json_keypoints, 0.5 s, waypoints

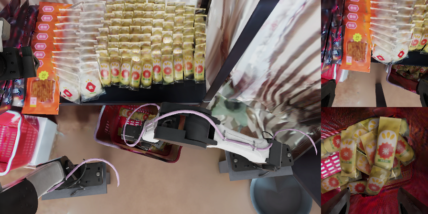R 154 31 -187, 24 -11 -96, -63 -77 -7, 51. L 271 351 296, 43 -2 -90, 0 -100 3, 90. Camera -25 25 840, 27 -3 -96, -10 -100 0
{"right": {"points": [125.0, 43.6, -71.3, 176.3, 57.9, -184.5, 131.6, 3.2, -189.5]}, "left": {"points": [218.8, 353.9, 404.0, 270.8, 296.4, 297.3, 270.9, 405.9, 294.5]}}

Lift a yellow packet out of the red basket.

{"right": {"points": [130.5, 43.6, -88.7, 175.7, 50.8, -205.1, 131.3, -3.1, -204.7]}}
